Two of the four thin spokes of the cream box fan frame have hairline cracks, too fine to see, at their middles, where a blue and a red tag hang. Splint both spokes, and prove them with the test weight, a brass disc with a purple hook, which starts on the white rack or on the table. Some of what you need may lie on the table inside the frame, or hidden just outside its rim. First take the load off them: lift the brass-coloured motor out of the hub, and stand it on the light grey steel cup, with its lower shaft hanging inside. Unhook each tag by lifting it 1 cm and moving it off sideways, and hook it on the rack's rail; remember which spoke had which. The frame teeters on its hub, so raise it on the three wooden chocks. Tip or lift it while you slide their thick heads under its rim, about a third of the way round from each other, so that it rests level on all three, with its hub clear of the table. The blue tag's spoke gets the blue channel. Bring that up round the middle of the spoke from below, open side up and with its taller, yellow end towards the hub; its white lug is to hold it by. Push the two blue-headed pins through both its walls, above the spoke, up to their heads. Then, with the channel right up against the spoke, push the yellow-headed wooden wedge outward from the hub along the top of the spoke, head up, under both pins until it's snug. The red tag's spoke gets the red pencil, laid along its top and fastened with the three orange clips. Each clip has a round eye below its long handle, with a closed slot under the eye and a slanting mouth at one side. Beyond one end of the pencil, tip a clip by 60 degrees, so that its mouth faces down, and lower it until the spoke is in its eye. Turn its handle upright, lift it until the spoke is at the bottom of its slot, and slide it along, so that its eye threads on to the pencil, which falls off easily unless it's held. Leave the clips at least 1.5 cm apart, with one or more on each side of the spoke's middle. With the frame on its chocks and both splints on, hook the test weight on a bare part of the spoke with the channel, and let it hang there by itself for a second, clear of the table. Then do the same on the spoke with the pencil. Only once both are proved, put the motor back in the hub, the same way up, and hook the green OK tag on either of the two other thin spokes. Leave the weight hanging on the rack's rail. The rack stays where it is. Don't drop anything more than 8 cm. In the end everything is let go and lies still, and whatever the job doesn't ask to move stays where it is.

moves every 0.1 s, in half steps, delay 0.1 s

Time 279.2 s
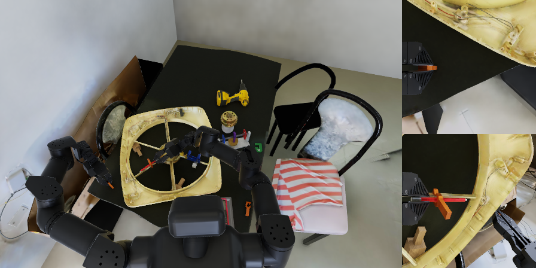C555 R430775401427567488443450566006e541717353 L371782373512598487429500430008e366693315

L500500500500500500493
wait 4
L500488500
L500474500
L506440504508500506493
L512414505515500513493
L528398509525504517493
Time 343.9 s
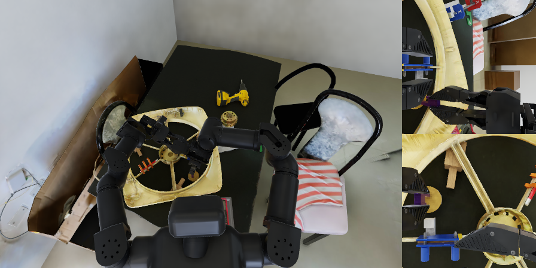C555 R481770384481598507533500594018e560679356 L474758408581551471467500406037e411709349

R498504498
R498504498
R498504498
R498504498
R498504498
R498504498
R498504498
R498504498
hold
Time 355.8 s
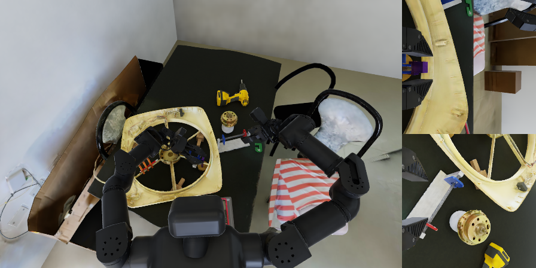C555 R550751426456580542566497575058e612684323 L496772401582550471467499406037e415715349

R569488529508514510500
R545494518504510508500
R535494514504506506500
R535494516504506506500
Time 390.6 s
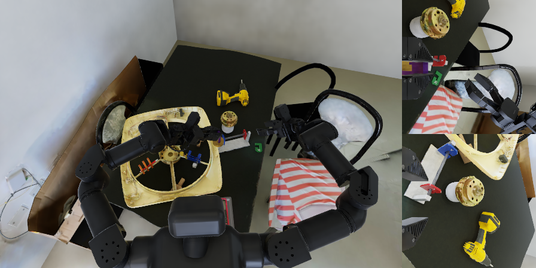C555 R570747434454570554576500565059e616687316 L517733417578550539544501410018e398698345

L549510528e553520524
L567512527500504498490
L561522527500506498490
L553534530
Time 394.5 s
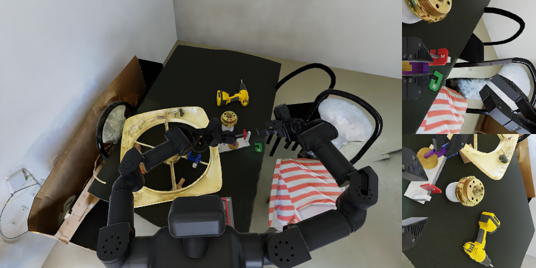C555 R570747434454570554576500565059e616687316 L539761430580550534539501408018e425714351

L497504512
L498502510
L497504512
L499504512500498500490
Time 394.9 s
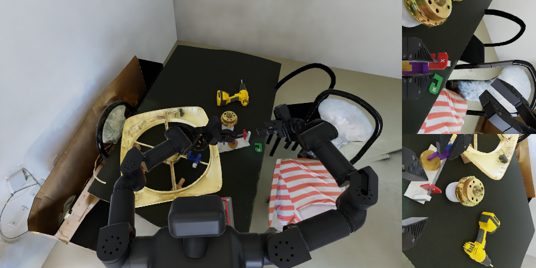C555 R570747434454570554576500565059e616687316 L538761432580550534539501408018e427714351

L500504510
L498504510
L497506512
L498506510
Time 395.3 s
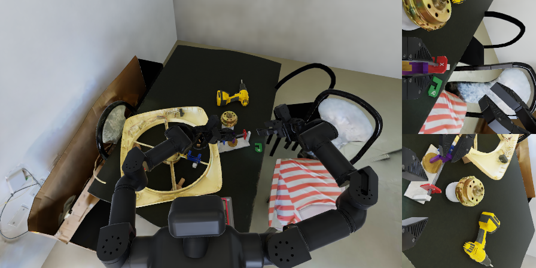C555 R570747434454570554576500565059e616687316 L538761434579550535540501408018e429714351

L498506510
L497506512
L498506510
L496506510
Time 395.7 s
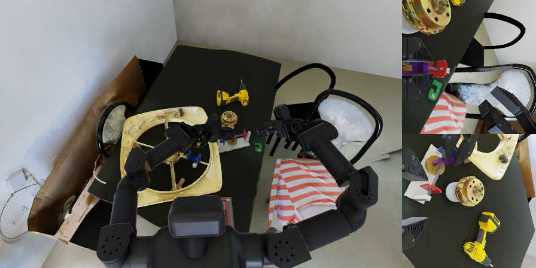C555 R570747434454570554576500565059e616687316 L537762436579550535540501408018e431714351

L496506510
L498506510
L500512504
L500516500
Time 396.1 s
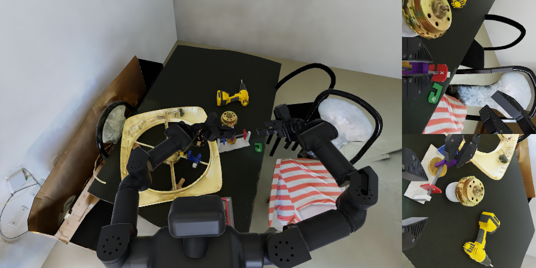C555 R570747434454570554576500565059e616687316 L537762438579550535540501408018e433714351

L498516500
L500518500
L500518500
L498518498
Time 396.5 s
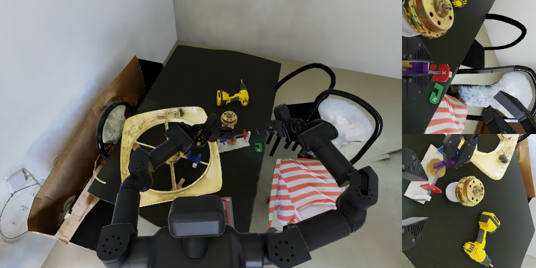C555 R570747434454570554576500565059e616687316 L537764438579550535540501408018e434715351

L498518498
L500518500
L500518500
L498512498
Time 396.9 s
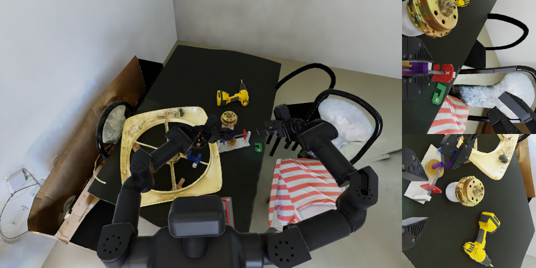C555 R570747434454570554576500565059e616687316 L537767439580549535540501408018e435716350

L498508498
L498508498
L498510498
L496510498
L496508498
L498508498
L498510498
L498510500
L498508500
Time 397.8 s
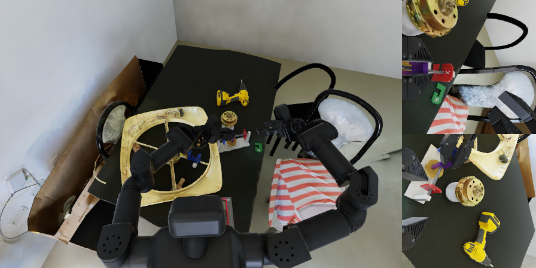C555 R570747434454570554576500565059e616687316 L537767439580549535540501408018e435716350

L496508498
L496510498
L498510498
L498508498
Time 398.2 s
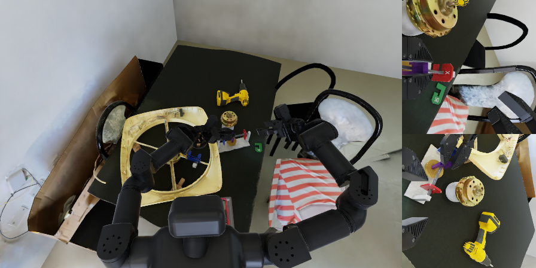C555 R570747434454570554576500565059e616687316 L537767438580549535540501408018e435716350

L498508498
L498510498
L498510498
L496508498
L496508500
L498510498
L496510500
L498508498
L498508498
L498510498
L498510498
L496510498
R487506511502500500540 L496508498498500502514
R473510523504500502540 L498508498498500502510
R457518532506498506536 L498508498498500502508
R450526540506500506519 L496510498
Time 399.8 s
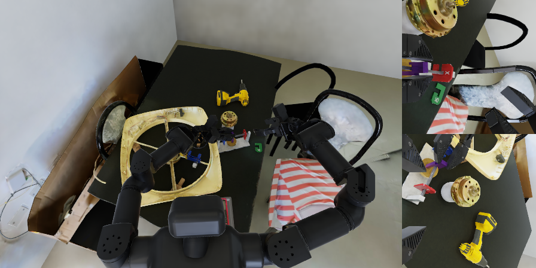C555 R566748438452568556576500565090e615688319 L537767438580549535540501408025e435716350

R452530538506500506508 L498510498
R450526538506500506500 L490504496
R452528540508500506500 L482500491
R450526538508500506500 L476498493
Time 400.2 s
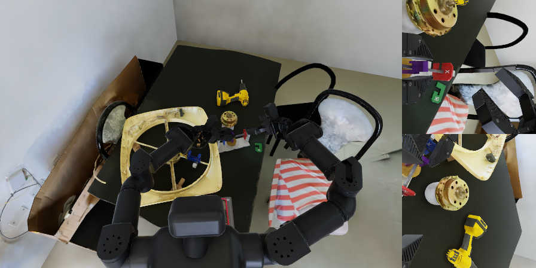C555 R554752448449561560576499565104e610691327 L536766438580549535540501408026e432715350

R450528538506500506500 L467482487
R448526542508500508500 L457468482
R450524540508500508500 L453462484
R454526538506500506500 L453462482
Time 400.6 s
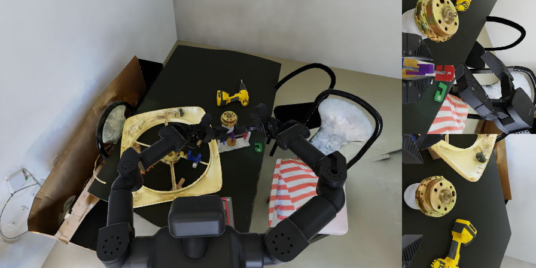C555 R545757455446556563576500565104e604694334 L529760436580550535540501408026e422713350

R452522540508500506500 L451460480
R448522540508500506500 L445460482
R471516523 L441472479
R492506508 L435484477
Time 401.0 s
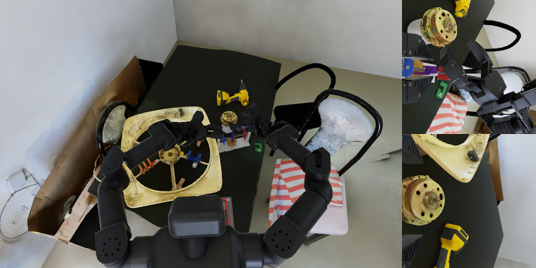C555 R535762462443551565575500566104e597699340 L518750432580549535540501408026e408709348

R504498504 L431490477e437506473
R502498502 L459498484e465510482
L461502484
L445506476
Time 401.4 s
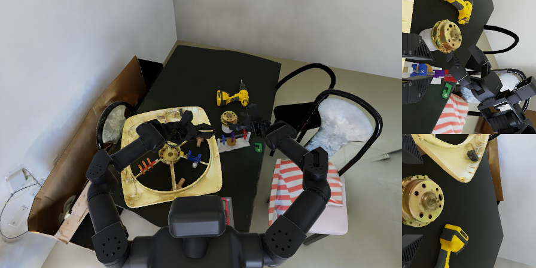C555 R535761463443550565576500566104e596700341 L508747428580549535539501408026e397708344

L423506479
L457508484
L459510484
L443510475
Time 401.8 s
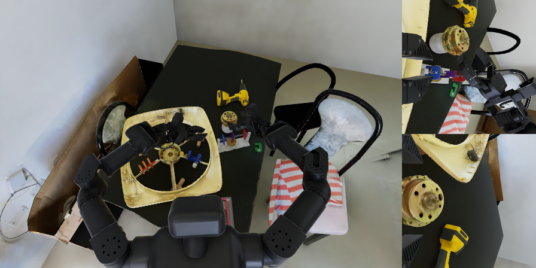C555 R535761463443550565576500565104e596700341 L497746425580549534539501408026e389707339

L423512479
L457512484
L459512482e475512475
L443514475e466512464
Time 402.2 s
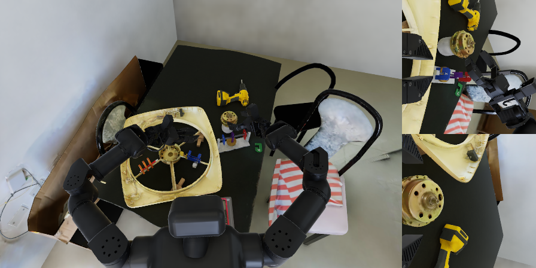C555 R535761463443550565576500565104e596700341 L486746421580549534539502408026e381707333

L423514479
L455512486
L457510484
L443510477
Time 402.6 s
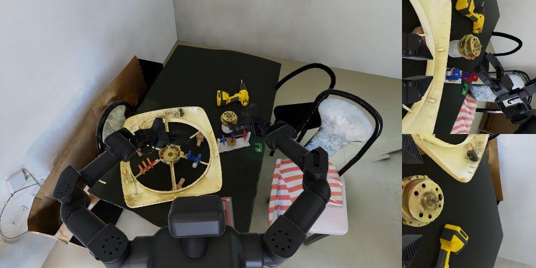C555 R535761463443550565576500565104e596700341 L475746418580549534539501408026e375707326

L423512479
L457512486
L457512484
L443512477
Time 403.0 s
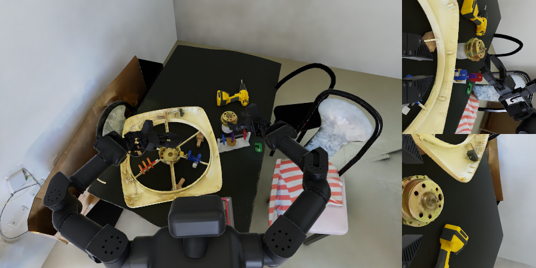C555 R535761463443550565576500565104e596700341 L465746415580549534539501408026e370706319

L423514479
L455514484
L455514484
L443514477
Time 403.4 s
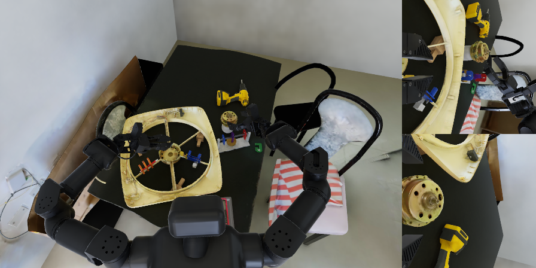C555 R535761463443550565576500565104e596700341 L454746412580549535539502408026e366705314

L423514479
L455514486
L455514486e489506475
L441512477e487506467
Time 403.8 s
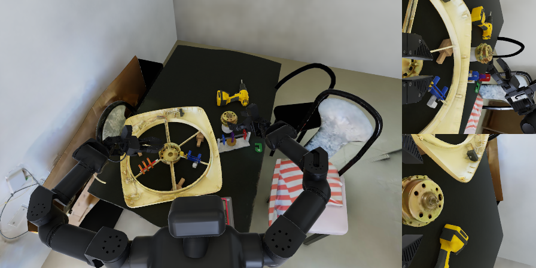C555 R535761463443550565576500565104e596700341 L443746408580549534539502408026e363704307

L423512479
L452512488
L455512486
L441510479
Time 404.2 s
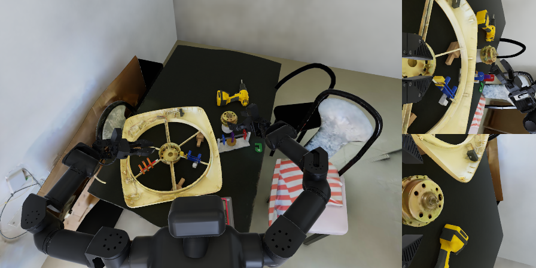C555 R535761463443550565576500565104e596700341 L432746405580549534538501408026e360704301

L427512481
L453512486
L462514488
L463514486
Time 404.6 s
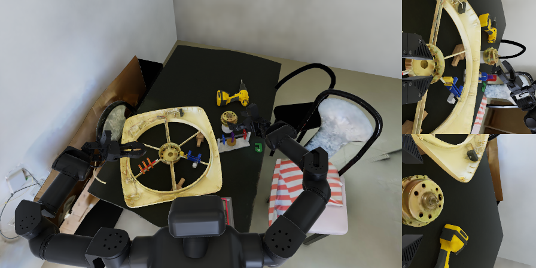C555 R535761463443550565576500565104e596700341 L422746402580549535539502408026e359703297

L460514488
L468512489
L474512491
L478512493
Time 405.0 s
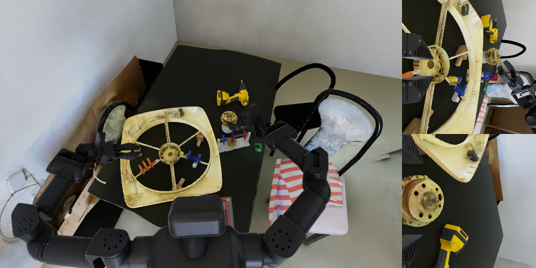C555 R535761463443550565576500565104e596700341 L416746400580549535539502408026e359702295

L482512493
L482512491
L480512491
L480512493
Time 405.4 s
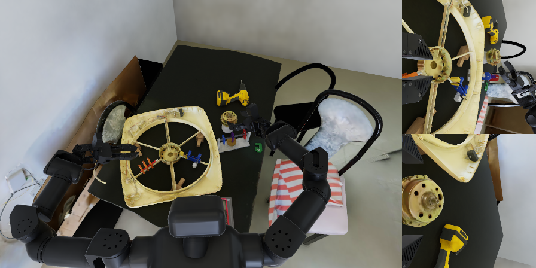C555 R535761463443550565576500565104e596700341 L413746399580549535539502408026e358702295

L488512495
L494512496
L496512496
L496512496
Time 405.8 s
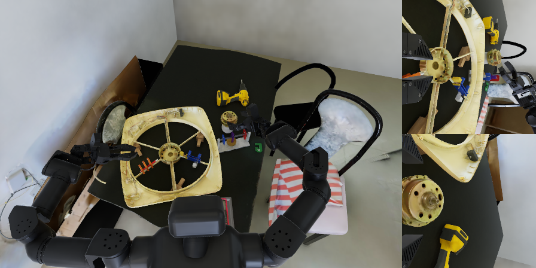C555 R535761463443550565576500565104e596700341 L412746399580549535539502408026e358702294

L496512496
L496508498
L498504500
hold
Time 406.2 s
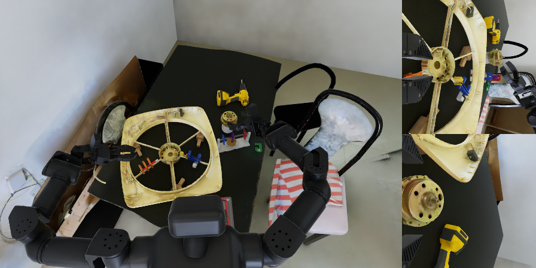C555 R535761463443550565576500565104e596700341 L411747399579550535540501408026e358702294

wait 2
R498502506
R493506512
R485512519
R481516523
R485512517
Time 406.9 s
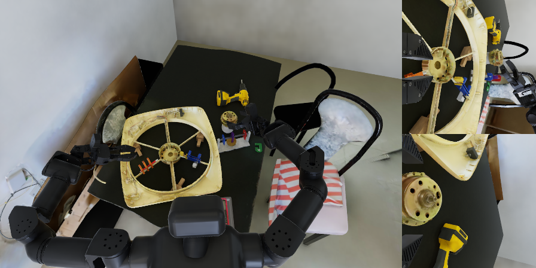C555 R534763466444550566576500565104e593701343 L411747399579550535540501408026e358702294

R487510513
R489508514
R487508511498500500500
R492506508
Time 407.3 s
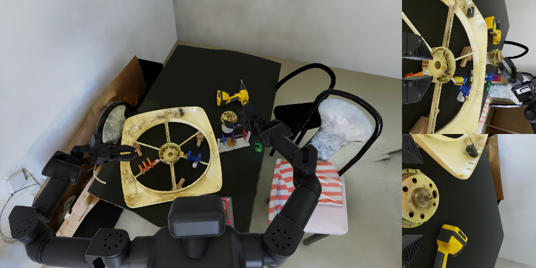C555 R532765469444550566576500565104e589702346 L411747399579550535540501408026e358702294

R494506506
R494508508
R490508508
R490508508
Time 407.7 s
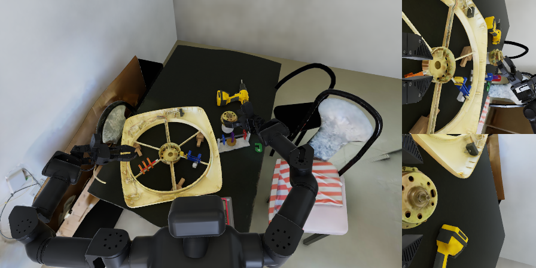C555 R531766470444551565576500565104e586703347 L411747399579550535540501408026e358702294

R494504504
hold
hold
hold
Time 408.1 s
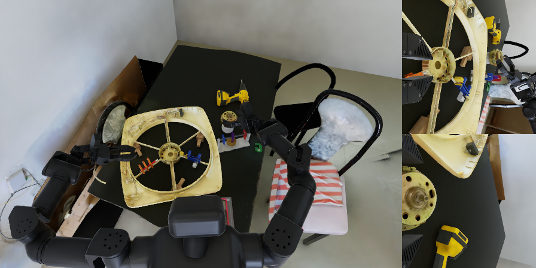C555 R530767471444551565576500565104e585704348 L411747399579550535540501408026e358702294

R498500500500500500460
R498500500500500500460
R498500500500500500460
R498500500500500500460
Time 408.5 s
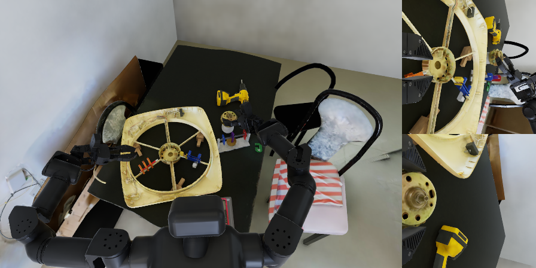C555 R529767471444551565576500565081e585704348 L411747399579550535540501408026e358702294

R500500500500500500460
R500500500500500500460
R500500500500500500460
hold
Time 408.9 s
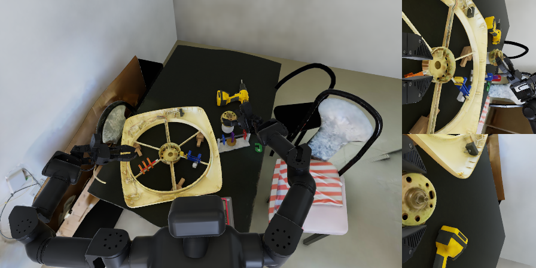C555 R529767471444551565576500565082e585704348 L411747399579550535540501408026e358702294

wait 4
R500498500
hold
R500496500
R500496500
R500494500
R500494500
R500492502
R500492502
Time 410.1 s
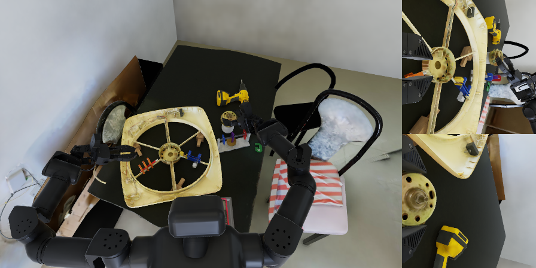C555 R529767471444551565576500565082e585704348 L411747399579550535540501408026e358702294

R500492502
R500478502
R500464502
R500438504
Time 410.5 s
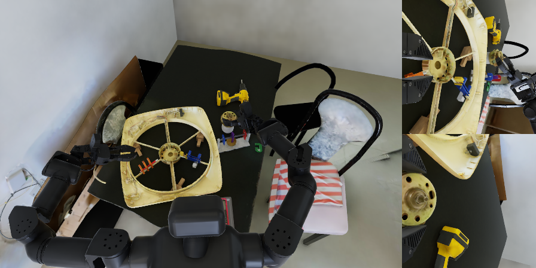C555 R529767470444553564576501565082e586702348 L411747399579550535540501408026e358702294

R500410510
R494394510506500504490
R488392507506498504490
R464410492506492504490
